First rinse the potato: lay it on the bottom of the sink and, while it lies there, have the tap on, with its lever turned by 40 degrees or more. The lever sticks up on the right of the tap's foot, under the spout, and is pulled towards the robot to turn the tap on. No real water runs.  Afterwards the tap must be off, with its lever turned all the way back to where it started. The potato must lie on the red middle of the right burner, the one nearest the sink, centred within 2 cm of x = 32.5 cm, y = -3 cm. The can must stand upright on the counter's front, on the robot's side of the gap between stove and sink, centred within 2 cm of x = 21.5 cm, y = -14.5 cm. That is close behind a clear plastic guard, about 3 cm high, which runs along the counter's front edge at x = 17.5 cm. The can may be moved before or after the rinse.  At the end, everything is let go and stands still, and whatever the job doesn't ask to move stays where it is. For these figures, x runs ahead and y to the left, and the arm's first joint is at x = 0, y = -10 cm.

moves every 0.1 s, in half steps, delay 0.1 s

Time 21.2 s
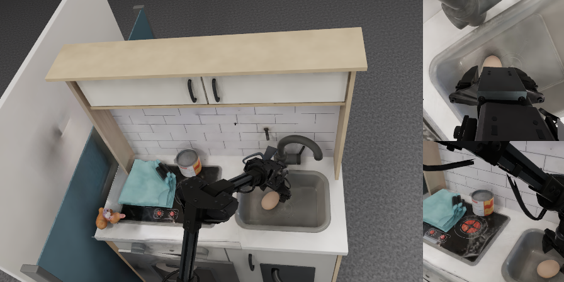C551 R503729385500598521421487560047

R521470502538496499495
R522470501538496499500
R523472501538496499500
R525472502537498501500
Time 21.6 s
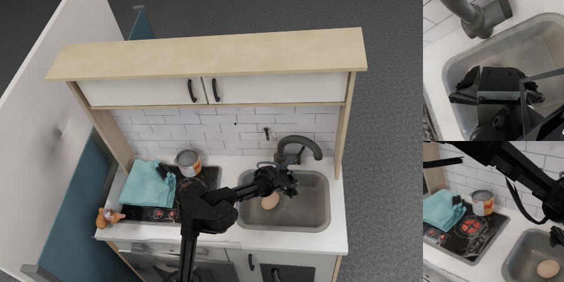C551 R506724387497588547417472547042

R523474503536498498500
R523478503537500496500
R518480503536504492494
R515482504533506488494
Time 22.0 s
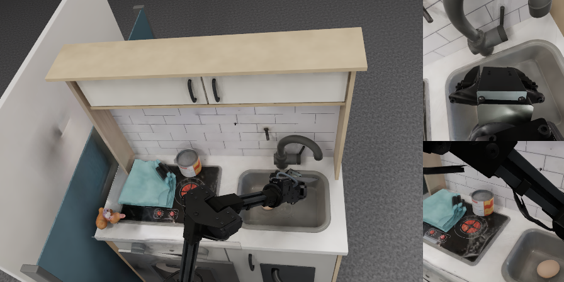C551 R511719388499574567414466537042

R515484506532506487495
R516484509533506488500
R514486508535506489500
R516488509533506488500
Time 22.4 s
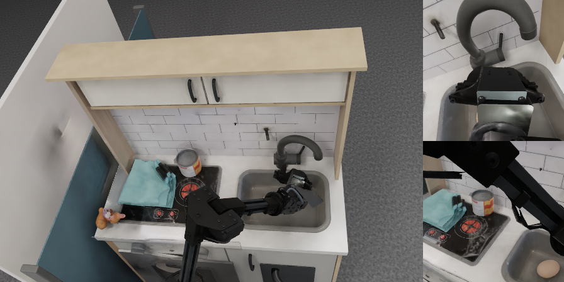C551 R516714391510552585410469530035

R516492509533506490500
R516490509533506488500
R516492509533506488494
R513492510533506488494
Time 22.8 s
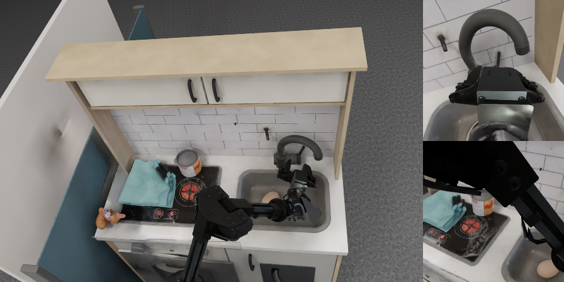C551 R519711393517528594407474525034

R508500506519504495500
R503502508508502501500
R503496514506502501500
R501492518
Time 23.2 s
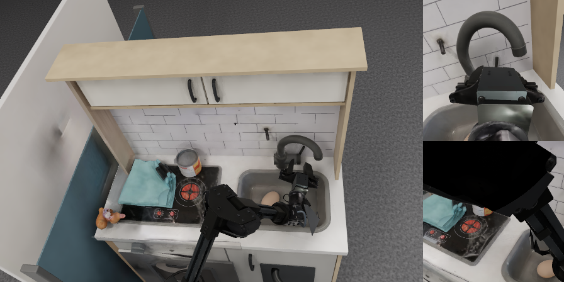C551 R521711394520518596406474524030

R499494517
R498494519504500500500
R497498518
R497498512
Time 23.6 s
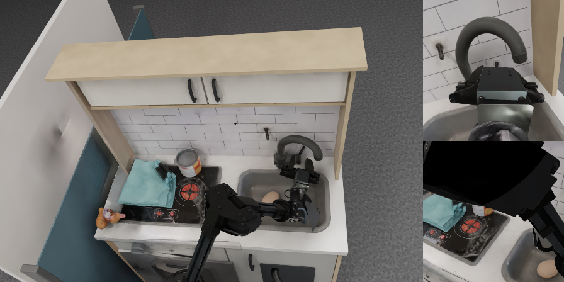C551 R522710397520515597406475524030

R497498507
R498498506
R498498504
R498498504
R498498504
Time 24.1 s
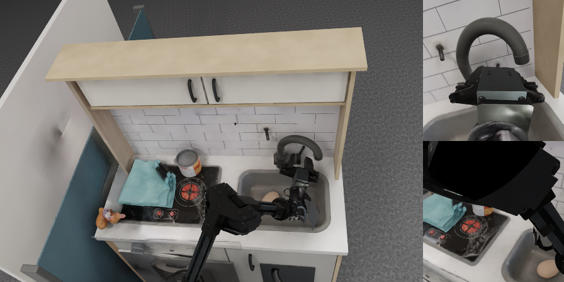C551 R521710398520514597406475523030

R498498504
hold
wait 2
R507508520
R513514540497502501500
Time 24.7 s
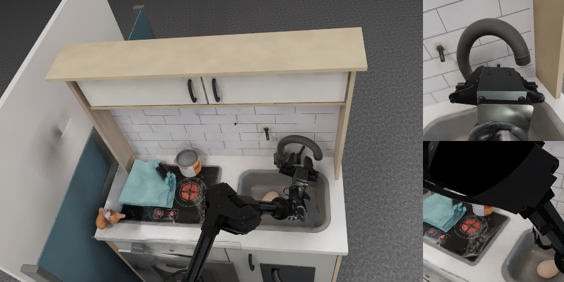C551 R522709399521513597406474523030

R513518545
R509516545
R508514536
R507510529
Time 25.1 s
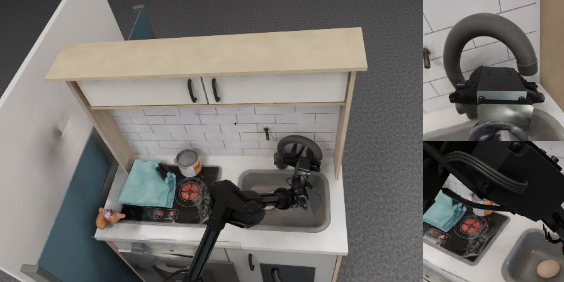C551 R524712407521514597406475524030

R505508519
R503504514
R499504508499502502495
R498502506499500502495
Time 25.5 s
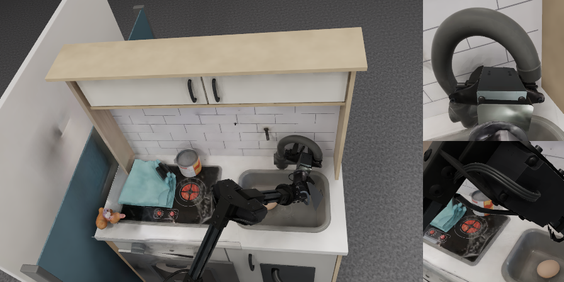C551 R526713410522515596406475525030

R496502505497500501492
R495502502497500501492
R497500503500498500492
R496498505500498500492
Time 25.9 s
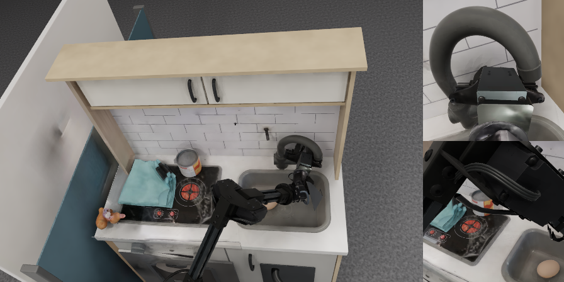C551 R526713411523515596407475526019

R497498503500500500492
R497500503500498500494
R495502502500498500495
R497500501500500500495
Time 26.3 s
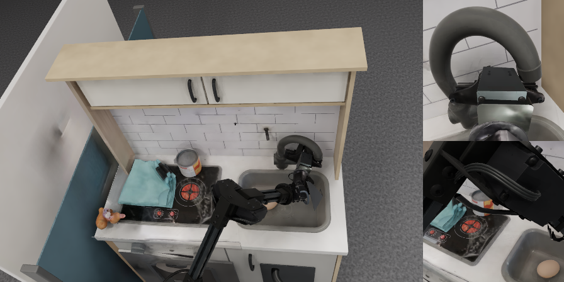C551 R526713411523515596407474526008

R497498501500500500495
R497500501500498500495
R498502499498498499495
R499498487499500497506
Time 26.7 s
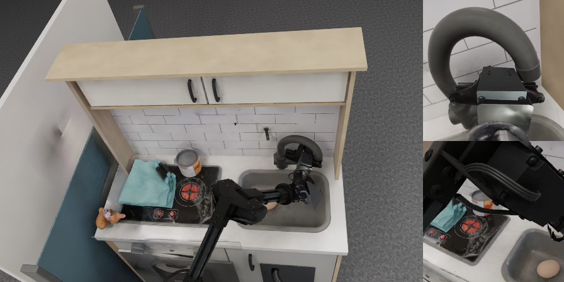C551 R526713411523515596408472526007

R497498472
R498500464
R497502455
R499502467
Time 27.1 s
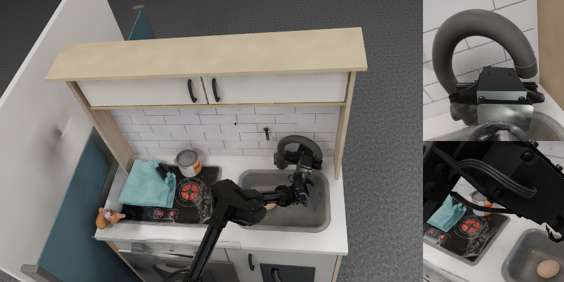C551 R526713408524515596408473527008

R501506468
R497512466498500499506
R495512465
R498510473
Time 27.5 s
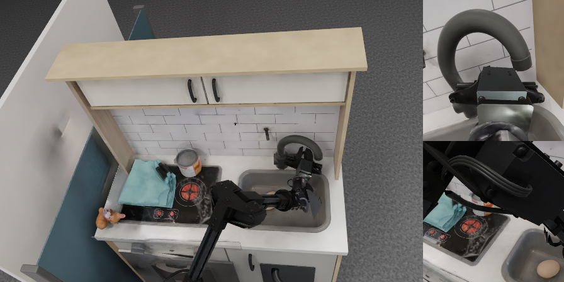C551 R525713405523514596408473527009

R500514474
R498516475
R497518472
R498518473
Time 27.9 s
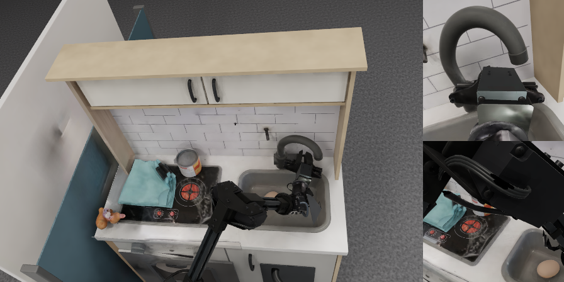C551 R525714403523514596407473527009

R498520475
R501514478
R499510482
R500510485
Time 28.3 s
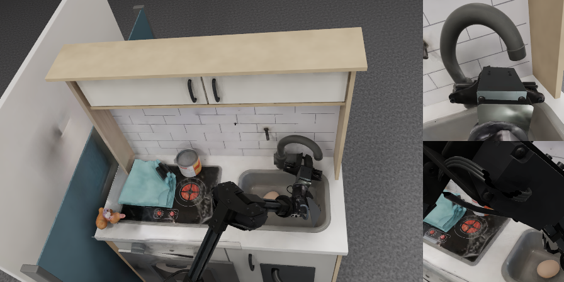C551 R525714401523514596407474526009

R499510487
R498510484
R500510485
R498508488
R499506491
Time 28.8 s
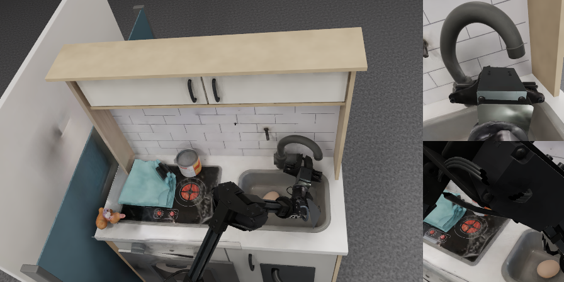C551 R524715401524514596407474527009

R499506491
R499506491
R501504494
R500504496
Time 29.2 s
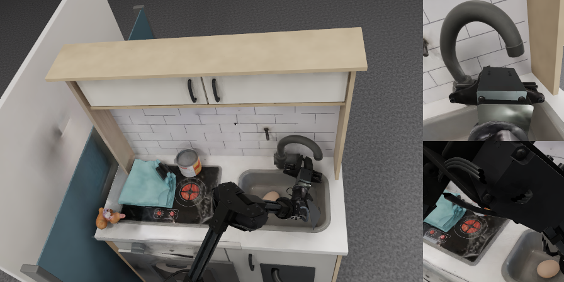C551 R524715400524514596407474527009

hold
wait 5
R501500498500498500514
R500500500500498500510
R507494503
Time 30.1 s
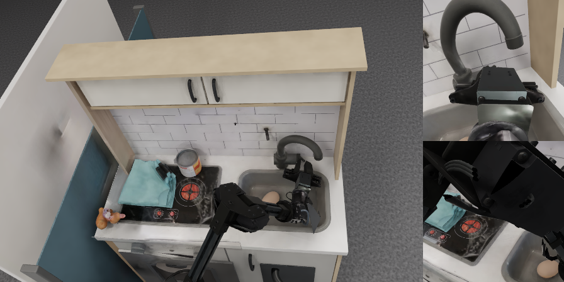C551 R523717398522517596407474526016

R508488508
R504490506
R503492503
R498490484
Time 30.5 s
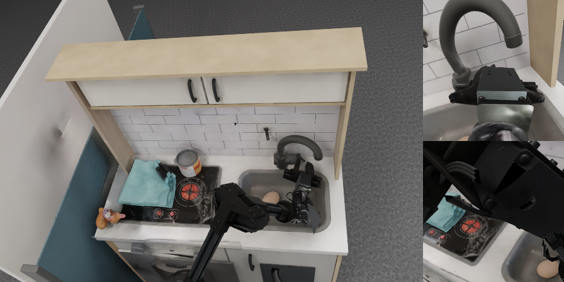C551 R524717398522517596407475526019

R490484467
R494490473500502500487
R502492486500502500487
R502496494500500500495
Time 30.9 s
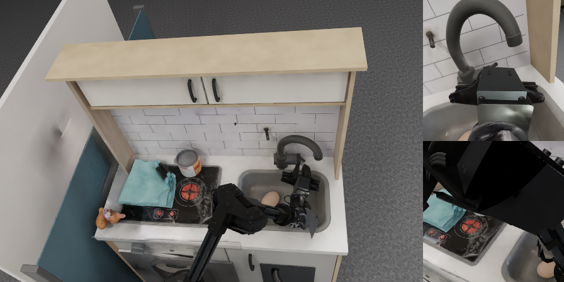C551 R522716395522516596407473526008

R500496496
R502496496
R502496496
R503500519
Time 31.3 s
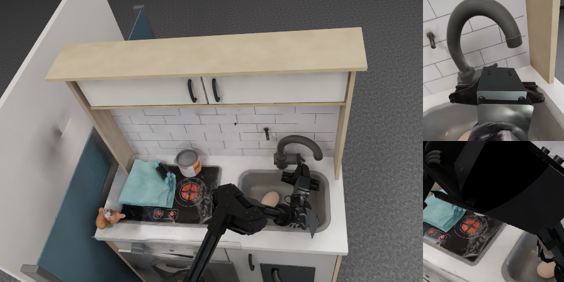C551 R522716395522516596407473526003

R504498541
R506496553
R501498559
R498506556
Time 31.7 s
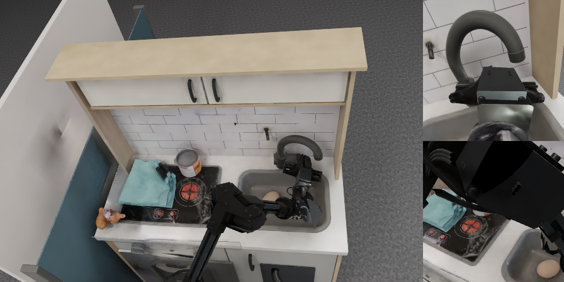C551 R524712401522514597406475525003

R496508550
R493510543
R493508536
R491502507
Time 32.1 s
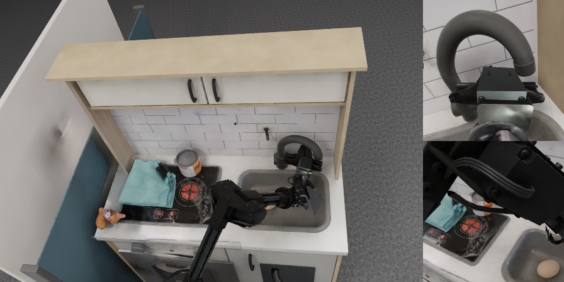C551 R525712407523514596407475526003

R489498484
R488496473499500502512
R489498465498500504512
R496490468500500500507
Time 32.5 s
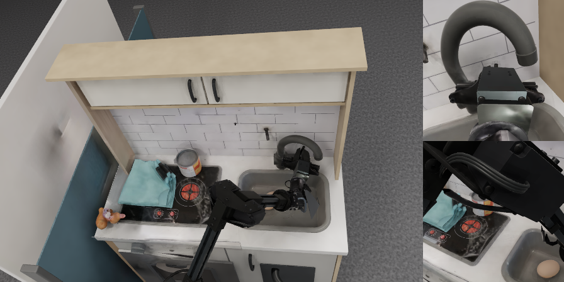C551 R523714405522517596407473526008

R501492477
R502494481500502500515
R498496484500500500514
R498496484500500500507
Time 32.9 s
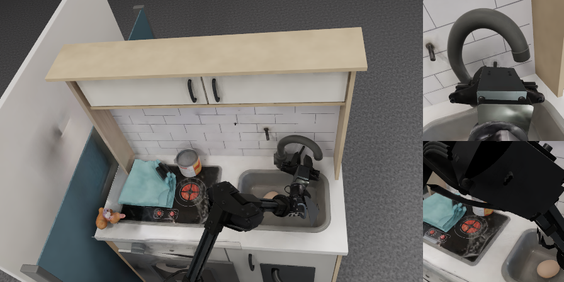C551 R523713400522517596408472526024

R498496484
R497494486
R500494485
R499498487
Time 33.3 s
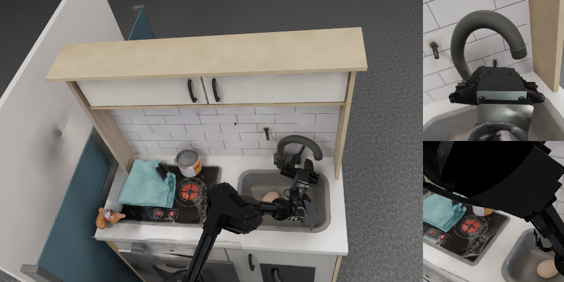C551 R522712397522517596408472526028

R499498491
hold
hold
hold
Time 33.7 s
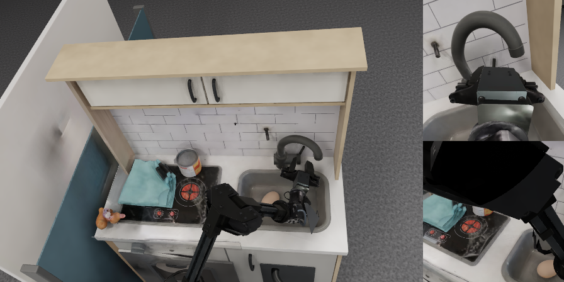C551 R522712396522517596408472526028

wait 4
R496502489493500501500
R488508477486500507500
R487506479477498514506
R489508484467498516506
R488504488467498516507
